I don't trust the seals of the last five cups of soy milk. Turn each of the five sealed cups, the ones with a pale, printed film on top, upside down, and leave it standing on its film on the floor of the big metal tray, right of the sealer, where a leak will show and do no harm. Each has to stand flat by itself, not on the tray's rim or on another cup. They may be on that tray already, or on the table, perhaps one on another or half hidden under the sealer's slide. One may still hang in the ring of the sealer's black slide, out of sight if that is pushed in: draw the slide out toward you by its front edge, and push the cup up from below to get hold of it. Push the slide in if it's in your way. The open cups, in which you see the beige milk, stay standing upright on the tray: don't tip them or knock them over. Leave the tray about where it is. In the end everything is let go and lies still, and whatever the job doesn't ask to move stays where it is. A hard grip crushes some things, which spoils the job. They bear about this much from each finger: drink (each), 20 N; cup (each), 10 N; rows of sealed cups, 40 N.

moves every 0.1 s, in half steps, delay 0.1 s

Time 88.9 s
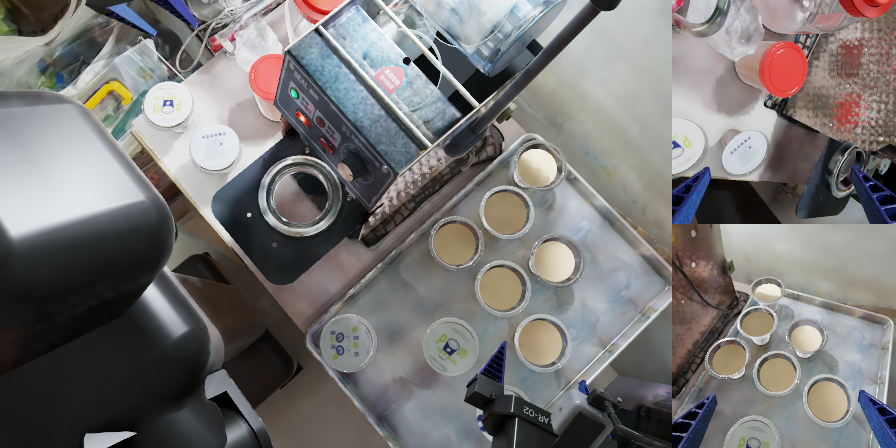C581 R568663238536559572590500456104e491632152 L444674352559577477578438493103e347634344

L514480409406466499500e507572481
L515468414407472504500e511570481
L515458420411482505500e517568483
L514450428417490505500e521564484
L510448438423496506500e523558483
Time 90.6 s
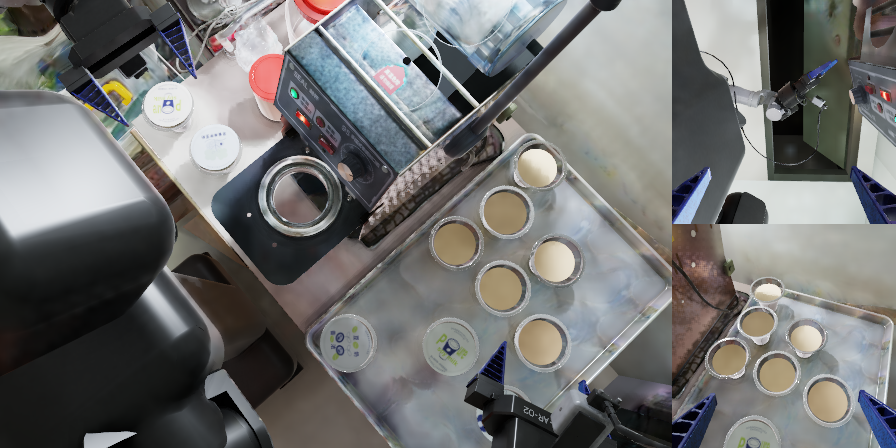C581 R568664238535561571590499456104e492631153 L448653319561509421579500561103e355663336

R507572453472496511500
R507600434461494518500
R510614422456494522500
R511620419454494521500
R511620419454494521500
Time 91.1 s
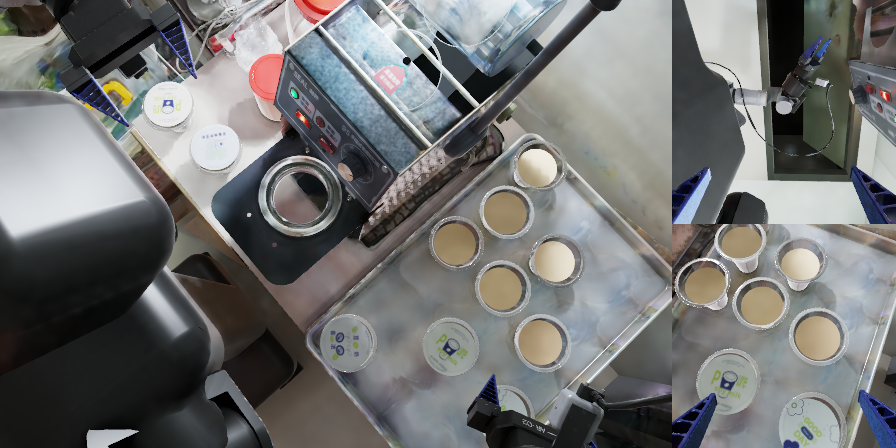C581 R570688222521585549592499462104e501622156 L448653319561509421579500561103e355663336

R510620421454494519500
R510606444465494515500
R508598462474496512500
R506570483487498506500
R505544491493500502500
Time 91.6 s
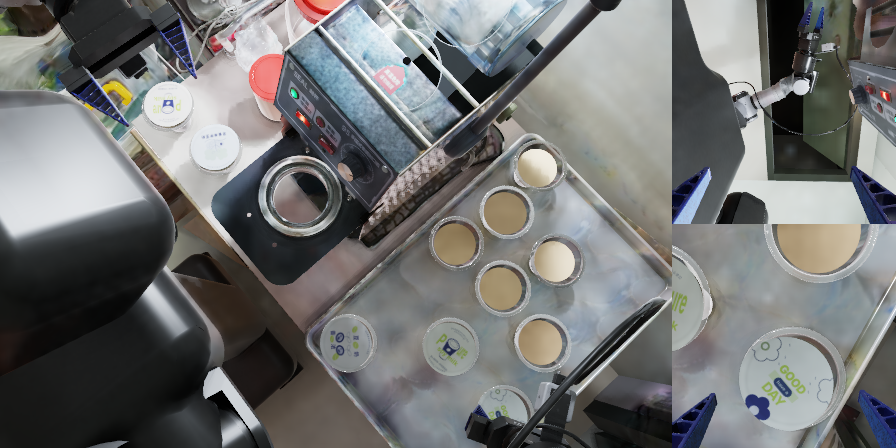C581 R572714210509597525594500466104e516613166 L448653319561509421579500561103e355663336

R501520503
R503504503
hold
hold
hold
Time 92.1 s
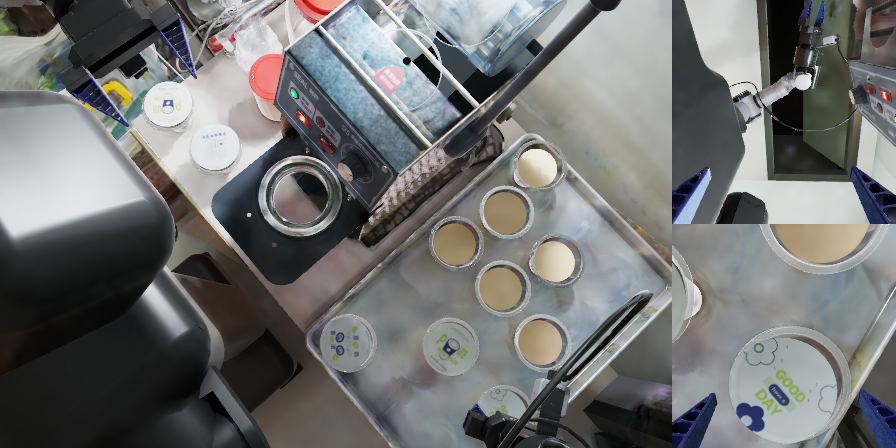C581 R572716211509597524594500466104e519614168 L448653319561509421579500561103e355663336

hold
R501508496
R501514496
R503524499
R503528503503502499500
R500524504503502499495
R500518504500500500495
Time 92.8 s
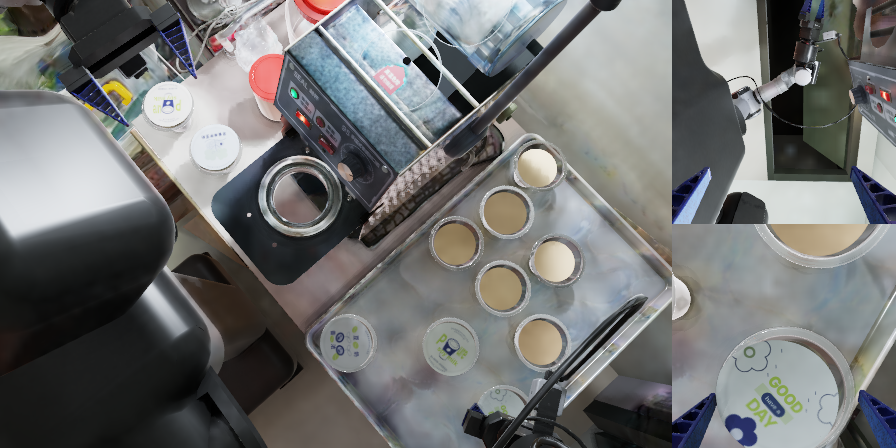C581 R573722210510596524594499466102e519619167 L448653319561509421579500561103e355663336

R502510505500500500493
R499504502500500500493
R500500500500500500495
hold
hold
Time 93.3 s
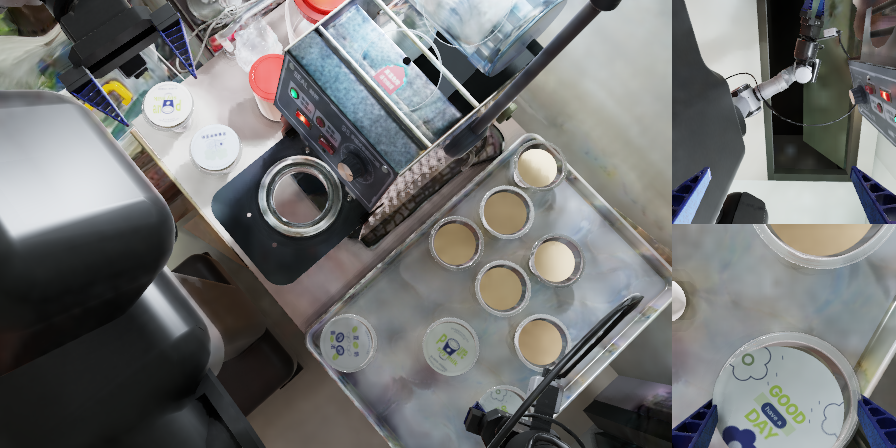C581 R573723211510597524594499466093e519621167 L448653319561509421579500561103e355663336

hold
R500500500500500500495
R500500500500500500495
hold
R500500500500500500507
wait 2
L505502491499500502500
R500498500 L509504482498502506500
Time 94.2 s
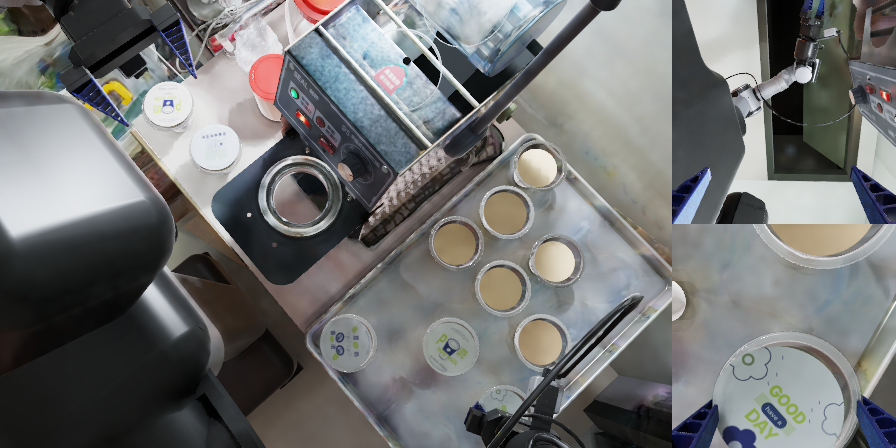C581 R573723211510597524594499466092e519619167 L448653318561509421579502561103e356663336

R500488500 L518510464497504509500
R500480500 L527514450493506512500
R492458505499502502500 L530516441492506516500
R484440509499504504500 L532516437491506518500
R465432519497508507500 L532512437492508516500
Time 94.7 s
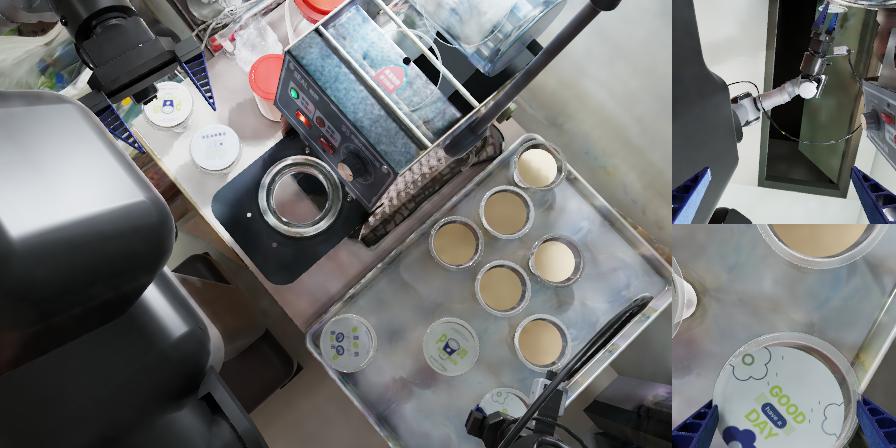C581 R572715211508597524593501463092e518615167 L455656307557511418580516558103e357664338

R462454516495508507500 L518506462497506509500
R444446520494510511500 L520504463497506509500
R418424531492518516500 L533502452496506518500
R404410545493520519500 L539496440495508519500
R401412549490520520500 L541492441497508518500
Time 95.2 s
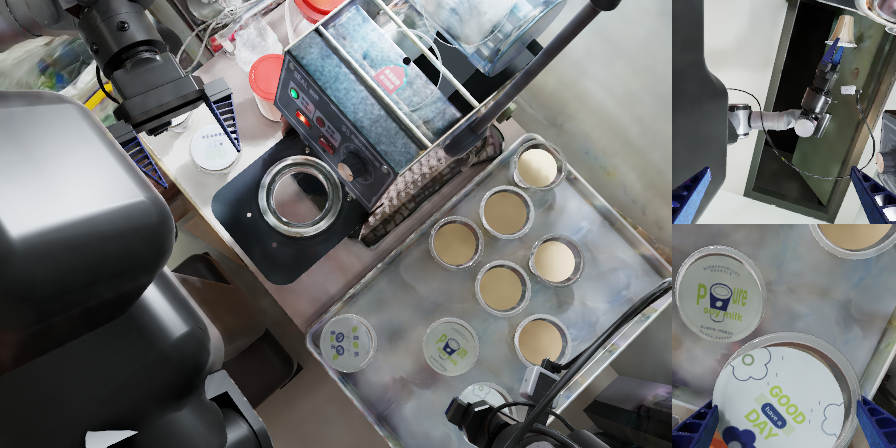C581 R554698217498599516585510449092e515609165 L463657295551514415579531552103e364664344

R397416547490522522500 L541492443497508518500
R397420553490522522500 L540488444497510518500
R399424559490522520500 L540484444497510520500
R399426560488522521500 L540476444499508521500
R396428562488522521500 L535472445499508519500
